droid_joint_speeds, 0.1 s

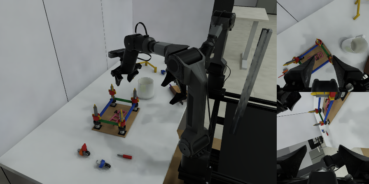R joints 76 93 -43 23 -25 83, 153 111 153, 40 84 -37, -34 -24 -91, 99. L joints -30 97 -86 4 62 -1, 364 119 169, 33 -13 -94, -49 -87 -5, 55. Camera -31 842 643, 34 -77 -55, -91 -41 0

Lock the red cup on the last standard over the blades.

[0.00, 0.00, 0.00, 0.00, 0.00, 0.00, 0.00, -0.15, 0.16, 0.01, 0.40, -0.12, -1.02, 0.44]
